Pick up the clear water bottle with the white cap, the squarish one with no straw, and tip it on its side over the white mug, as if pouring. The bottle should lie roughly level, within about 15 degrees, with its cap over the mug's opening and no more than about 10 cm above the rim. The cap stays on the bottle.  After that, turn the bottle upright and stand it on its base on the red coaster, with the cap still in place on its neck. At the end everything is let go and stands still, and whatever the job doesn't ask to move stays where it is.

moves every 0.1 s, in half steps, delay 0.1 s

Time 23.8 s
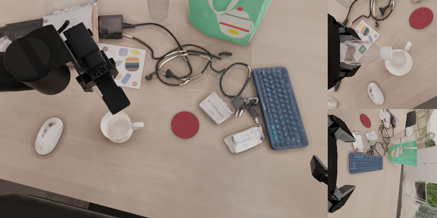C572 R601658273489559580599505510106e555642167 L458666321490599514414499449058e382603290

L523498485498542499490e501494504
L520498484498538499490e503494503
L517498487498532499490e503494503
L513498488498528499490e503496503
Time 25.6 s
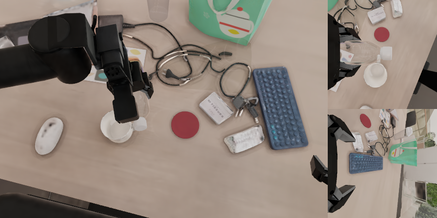C572 R601658273489559580599505510106e555642167 L486666308518597487404515477058e394614291

L625488450426468455490e575602450
L611482459420464455490e573600436
L591482471416460456490e567592424
L568490484417460460490e559580418
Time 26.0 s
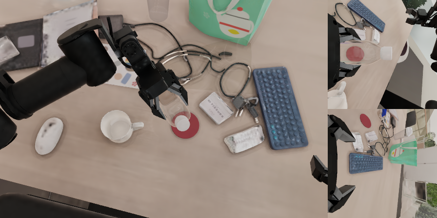C572 R601658273489559580599505510106e555642167 L510662299554567449420523445058e409633281

L548498494425464464490e553566417
L529506500435468471490e542552425
L516510504448474478490e530536439
L505510503467484487490e516520462
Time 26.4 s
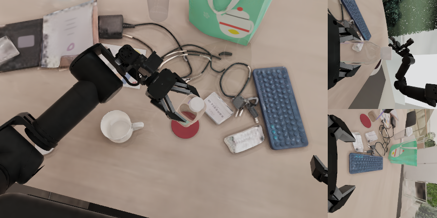C572 R601658273489559580599505510106e555642167 L520661297579522442440506420058e418646267

L501506502488492495490e506508484
hold
hold
hold
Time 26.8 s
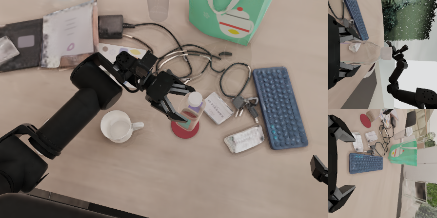C572 R601658273489559580599505510106e555642167 L520662298582514445444501417058e420648263

hold
L499510498498506501490
L499518498498512501490
L500518500500512500490
L502510501500508500490e496480537
L502510501500508500490e493478540
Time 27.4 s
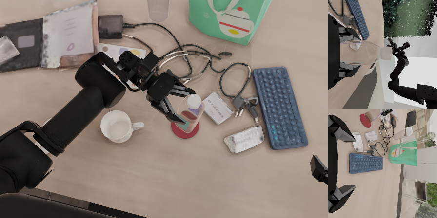C572 R601658273489559580599505510106e555642167 L520665297579513440439500421058e423646266

L496518501503512503490
L498514501501510502490
L501510502500508500490
L500510500499508498490e506482527
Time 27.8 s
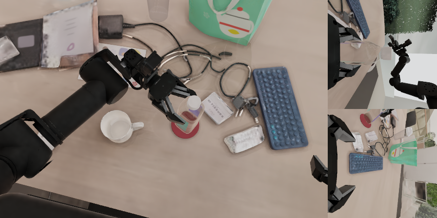C572 R601658273489559580599505510106e555642167 L520667297574514435434500425058e424643271

L502506499e498482528
L496512501503504503490
L498510501501504502490
L501508502500504500490
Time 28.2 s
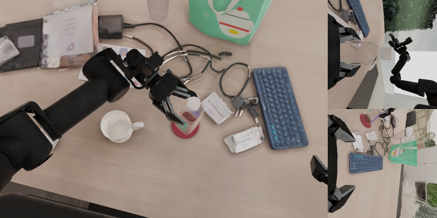C572 R601658273489559580599505510106e555642167 L520669297572514432431500427058e425640275

L501508502500506500490
L501508502e510482520
L501508502500504500490e506482521
L496512499503506503490
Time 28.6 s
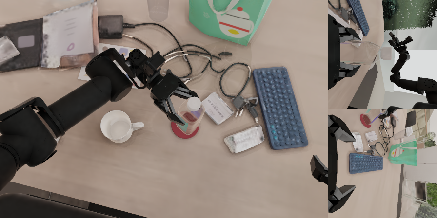C572 R601658273489559580599505510106e555642167 L520671297570513430429500429058e428639277

L498510501
L501508502
L501508502
hold
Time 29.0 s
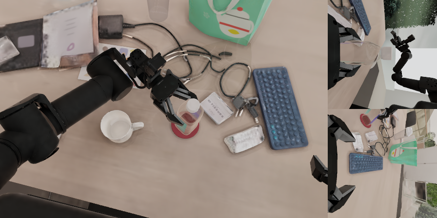C572 R601658273489559580599505510106e555642167 L520673297569514429428500431058e430637278

Le494494508
Le494494508
L496504501
hold
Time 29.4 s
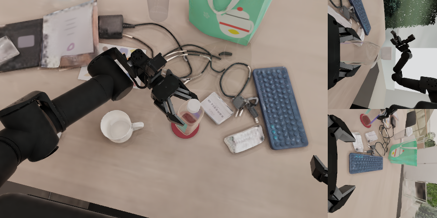C572 R601658273489559580599505510106e555642167 L520673297569514429428500431058e430636279

hold
hold
hold
hold
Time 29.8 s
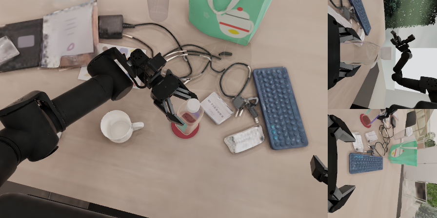C572 R601658273489559580599505510106e555642167 L520673297569514429428500431058e430636279

L500502500500498500527
L500502500500498500527
L499500498500500500520
L501498498499502498505
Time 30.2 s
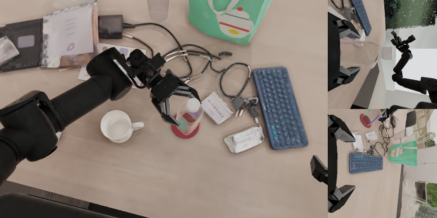C572 R601658273489559580599505510106e555642167 L520673298569514429429500430081e429636279

hold
L502496501
L501496502
L494490508500500500523
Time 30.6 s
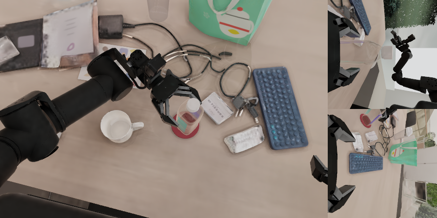C572 R601658273489559580599505510106e555642167 L520673297569514429428500431083e429636279

L489482512500500500523
L486478515500500500516
L488478514
L488478514
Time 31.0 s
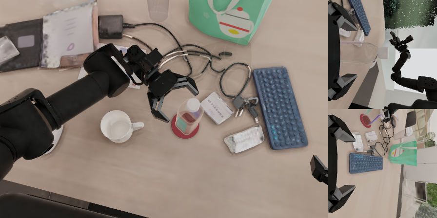C572 R601658273489559580599505510106e555642167 L518670299569514429428500430106e426636281

L485478513e476484518
L485478513e475482520
L483482511
L487480512
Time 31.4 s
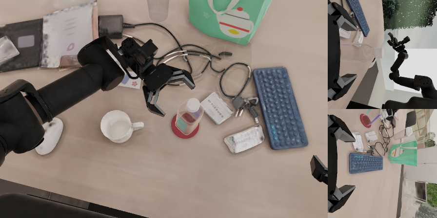C572 R601658273489559580599505510106e555642167 L515665302569514429428500430106e422633283

L490486509
L490484509
L487480512
L486476515
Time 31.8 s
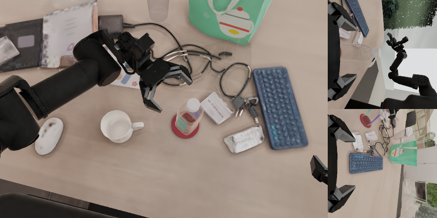C572 R601658273489559580599505510106e555642167 L513662304569514429428500430106e420632285

L486478515
L486478515
L486476515e484482515
L490484509e488482514
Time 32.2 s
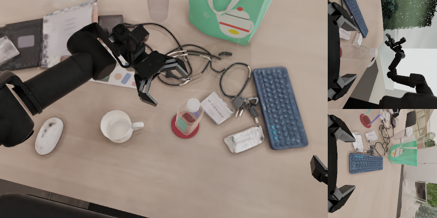C572 R601658273489559580599505510106e555642167 L510658308569513429428500430106e417630286

L497496503
hold
hold
hold
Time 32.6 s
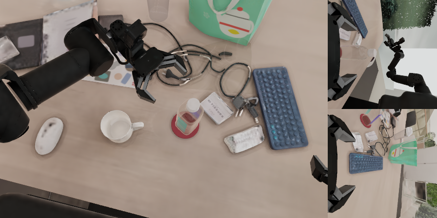C572 R601658273489559580599505510106e555642167 L509656308569514429428500430106e416628288

hold
hold
hold
hold
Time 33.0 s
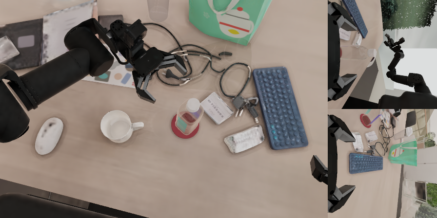C572 R601658273489559580599505510106e555642167 L509656308569514429428500430106e416628288

hold
hold
hold
hold
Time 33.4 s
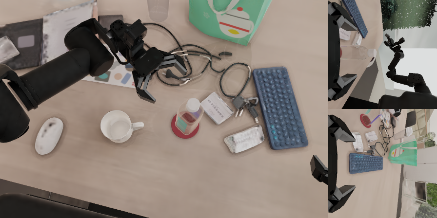C572 R601658273489559580599505510106e555642167 L509656308569514429428500430106e416628288

hold
hold
hold
hold
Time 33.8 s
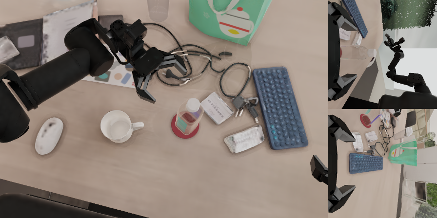C572 R601658273489559580599505510106e555642167 L509656308569514429428500430106e416628288

done
